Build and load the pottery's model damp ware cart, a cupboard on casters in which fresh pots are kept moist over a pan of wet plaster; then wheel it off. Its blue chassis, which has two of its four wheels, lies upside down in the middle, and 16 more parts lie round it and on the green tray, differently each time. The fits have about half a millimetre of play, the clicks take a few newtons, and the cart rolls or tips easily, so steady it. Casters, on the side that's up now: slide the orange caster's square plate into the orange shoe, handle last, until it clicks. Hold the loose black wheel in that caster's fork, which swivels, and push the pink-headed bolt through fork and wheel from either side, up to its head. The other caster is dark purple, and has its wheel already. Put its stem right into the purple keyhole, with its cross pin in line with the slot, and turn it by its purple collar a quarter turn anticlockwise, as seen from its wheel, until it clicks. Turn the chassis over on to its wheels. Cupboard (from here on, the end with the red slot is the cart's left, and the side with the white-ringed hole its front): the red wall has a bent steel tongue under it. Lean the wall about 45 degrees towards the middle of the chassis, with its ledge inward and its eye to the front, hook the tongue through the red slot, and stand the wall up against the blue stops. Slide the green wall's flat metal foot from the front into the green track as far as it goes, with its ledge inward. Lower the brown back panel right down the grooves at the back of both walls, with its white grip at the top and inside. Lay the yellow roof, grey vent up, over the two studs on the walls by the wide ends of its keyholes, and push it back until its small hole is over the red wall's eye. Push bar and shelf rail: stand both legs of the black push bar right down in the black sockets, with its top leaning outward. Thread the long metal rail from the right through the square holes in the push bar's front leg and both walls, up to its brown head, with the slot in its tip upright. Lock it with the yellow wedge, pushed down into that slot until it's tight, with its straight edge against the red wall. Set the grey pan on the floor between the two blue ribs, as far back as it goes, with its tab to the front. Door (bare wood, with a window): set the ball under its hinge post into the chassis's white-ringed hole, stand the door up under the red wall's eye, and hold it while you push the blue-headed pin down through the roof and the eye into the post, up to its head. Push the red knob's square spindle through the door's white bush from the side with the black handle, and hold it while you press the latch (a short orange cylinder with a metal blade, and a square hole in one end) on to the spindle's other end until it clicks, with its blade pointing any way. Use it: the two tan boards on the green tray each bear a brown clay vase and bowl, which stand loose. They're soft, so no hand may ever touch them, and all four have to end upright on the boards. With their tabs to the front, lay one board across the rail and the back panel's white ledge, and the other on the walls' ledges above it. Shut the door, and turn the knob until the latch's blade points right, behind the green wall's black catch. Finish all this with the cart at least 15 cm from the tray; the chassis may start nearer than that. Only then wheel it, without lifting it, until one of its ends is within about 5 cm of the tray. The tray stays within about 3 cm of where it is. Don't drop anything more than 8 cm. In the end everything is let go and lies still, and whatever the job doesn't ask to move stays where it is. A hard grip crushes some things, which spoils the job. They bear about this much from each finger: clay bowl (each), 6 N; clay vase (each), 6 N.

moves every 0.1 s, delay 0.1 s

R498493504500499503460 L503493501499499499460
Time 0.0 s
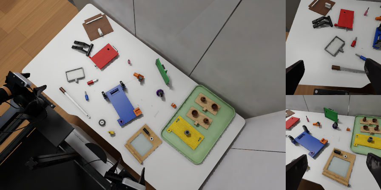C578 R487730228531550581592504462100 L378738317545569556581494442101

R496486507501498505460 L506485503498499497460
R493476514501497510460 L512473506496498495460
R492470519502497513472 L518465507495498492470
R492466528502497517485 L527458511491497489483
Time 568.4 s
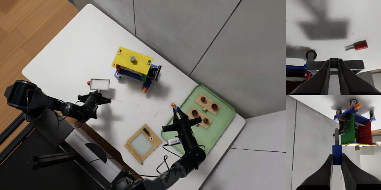C578 R534734284479548585403501475014 L442776313510578562401502513014

L536497488502508501490
L533497490502507501490
L535496492502508501490
L538496493502509501490
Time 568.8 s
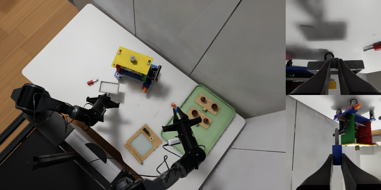C578 R534734284479548585403501475014 L453777309515578561402502522014

L534496495502508501490
L534496500502507501490
L532496504502506501490
L530496506502505500490
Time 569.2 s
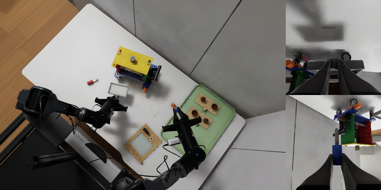C578 R534734284479548585403501475014 L465777307520578559405501532014

L521496506501503500490
L515497510
L512497513
L510497514
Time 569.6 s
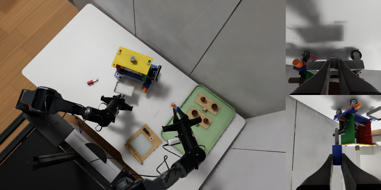C578 R534734284479548585403501475014 L471777309522578559406500535014

L510497512501501499490
L509497509
L509496509
L509496509
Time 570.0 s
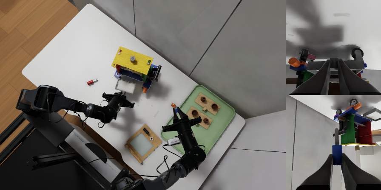C578 R534734284479548585403501475014 L472778312521578559406499535014

L509496510
L508496508
L506496506
L506496503
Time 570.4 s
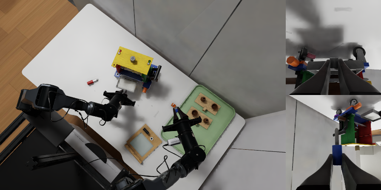C578 R534734284479548585403501475014 L473778315521578559406499535014

L505496502
L505496501
L505495501
L505495502
L505496502
L505496502
L505495501
L505495501
L505496501
L505496502
L505495502
L505495502
L505495501
L505495501
L505496501
L505495502
L504495502
L505495502
L505496501
L505495501
L505495502
L504496502
L504496502
L506495504500502499490
L508495506500503499490
L508495508500505499490
